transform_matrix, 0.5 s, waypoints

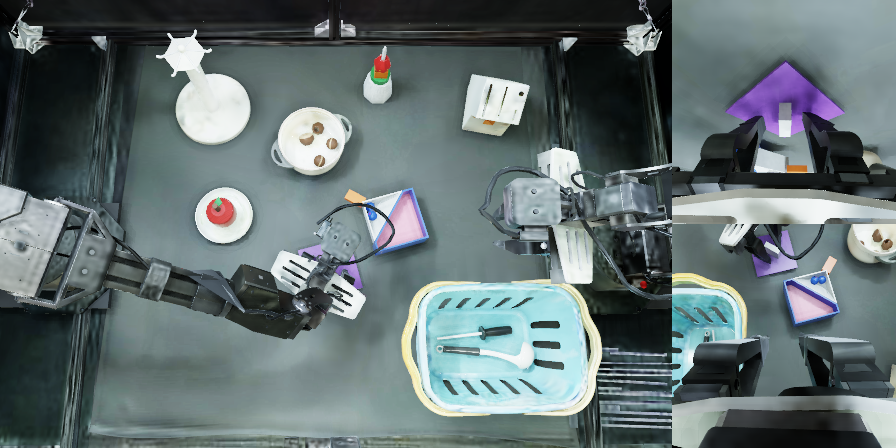R 0 -216 241, 1 52 -86, 100 1 2, 24. L -24 6 25, 43 -25 -87, 49 87 -1, 38. Camera -120 0 850, 21 0 -98, 0 -100 0
right matrix: -0.023 1.000 0.012 0.000 0.856 0.013 0.516 -0.216 0.516 0.022 -0.856 0.241; gripper: 0.024
left matrix: -0.756 0.492 0.432 -0.024 0.423 0.871 -0.251 0.006 -0.499 -0.007 -0.867 0.025; gripper: 0.038

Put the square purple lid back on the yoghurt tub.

right matrix: -0.018 1.000 0.013 -0.001 0.861 0.009 0.508 -0.214 0.508 0.021 -0.861 0.237
left matrix: -0.753 0.494 0.434 -0.024 0.428 0.869 -0.247 0.007 -0.499 0.000 -0.866 0.023; gripper: 0.000
